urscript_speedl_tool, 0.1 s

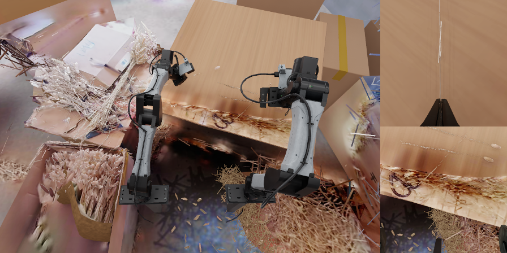R 318 637 457, 1 86 50, 100 0 -2, 98. L -18 902 795, 55 71 43, 40 23 -89, 1. Camera 1455, 1 88 47, 100 -1 0

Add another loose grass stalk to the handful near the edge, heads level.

speedl(in_tool([0.000, 0.000, 0.000, 0.00, 0.00, 0.00]), a=5) # right
rq_move(0) # right
speedl(in_tool([-0.004, -0.002, 0.005, -0.03, -0.01, -0.02]), a=5) # left
rq_move(255) # left
